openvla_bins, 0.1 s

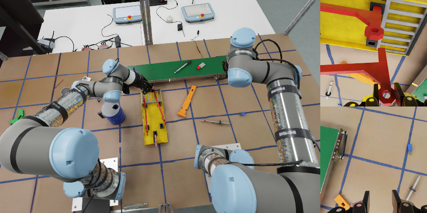R 364 -143 846, 25 32 92, 37 84 -39, 35. L -54 -106 981, 56 26 79, -29 -83 48, 26. Camera 1019, -2 -42 -91

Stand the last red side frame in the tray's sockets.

128 128 128 128 128 128 98 131 131 128 130 129 132 0
